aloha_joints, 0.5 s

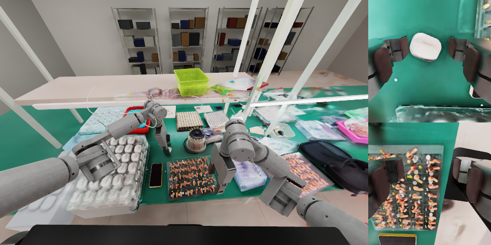R joints 143 -93 33 103 53 -126 -18, 368 -175 86, 0 0 -100, -99 -14 0, 101. L joints -142 -99 144 -54 -38 86 37, 637 128 25, 7 -14 -99, -100 -6 -7, 86. Torso joints 330. Base. Camera 60 -1 818, 76 1 -65, 1 -100 0
[-2.476, -1.727, 2.505, -0.948, -0.659, 1.510, 0.651, 0.84, 2.498, -1.623, 0.583, 1.795, 0.933, -2.200, -0.312, 1.00, 0.330, 0.000, 0.000, 0.000]

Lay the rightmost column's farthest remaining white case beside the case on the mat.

[-2.662, -1.793, 2.477, -0.904, -0.733, 1.700, 0.612, 0.99, 2.498, -1.623, 0.583, 1.795, 0.933, -2.200, -0.312, 1.00, 0.330, 0.000, 0.000, 0.002]
